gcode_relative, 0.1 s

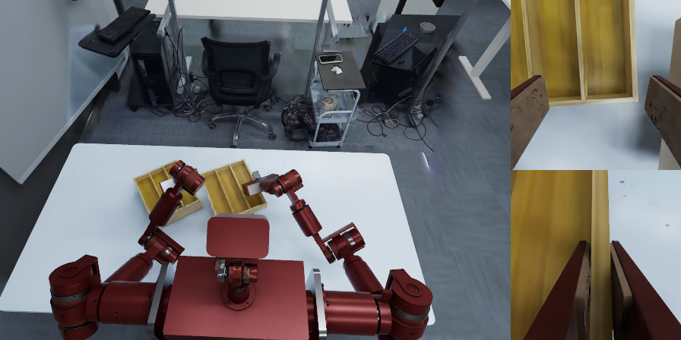R 569 -19 110, 58 28 -77, 43 -90 0, 7. L 476 268 176, 29 17 -94, 50 -87 0, 60. Camera -140 -28 1217, 57 1 -82, 4 -100 2

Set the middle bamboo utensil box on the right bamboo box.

T1 G91 G1 X0.0 Y0.0 Z0.0 A0.0 B0.0 C0.0 S0.0
T2 G91 G1 X0.0 Y-30.6 Z-2.1 A0.1 B-0.3 C-1.0 S59.9
